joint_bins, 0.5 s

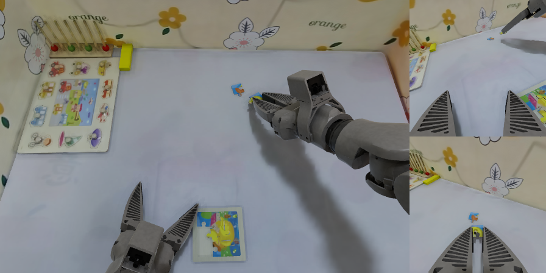R joints -29 -38 -46 -83 48 -43 7, 590 -93 52, 63 43 -64, 57 -82 0, 21. L joints 96 7 25 -141 6 63 15, 328 93 28, 81 -6 -59, -19 -97 -17, 119. Base. Camera 227 -5 591, 42 6 -91, 13 -99 0

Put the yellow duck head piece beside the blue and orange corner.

135 164 132 173 128 133 96 39 128 128 128 128 128 128 128 253 128 128 128
